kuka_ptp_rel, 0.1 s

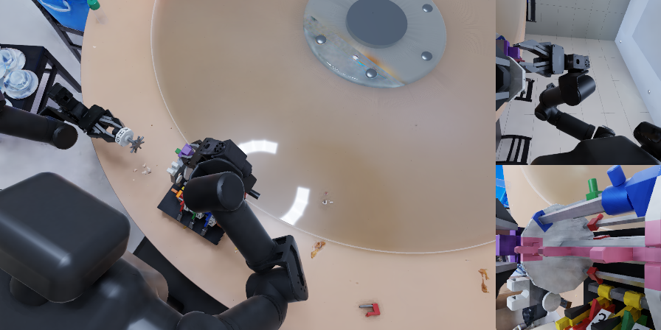R joints 152 -161 -132 -131 -162 -73 -72, 327 64 213, -1 69 -72, -100 0 2, 34. L joints 128 112 61 -83 110 -72 -95, 268 273 221, 1 -96 27, -100 0 1, 26. Camera 162 -221 1010, 26 16 -95, 52 -85 0

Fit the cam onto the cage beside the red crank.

R: PTP_REL {A1 -0.43, A2 0.78, A3 -0.54, A4 -1.06, A5 -0.19, A6 -0.57, A7 -0.85}
R: GRIP(30.6)
L: GRIP(0.0)
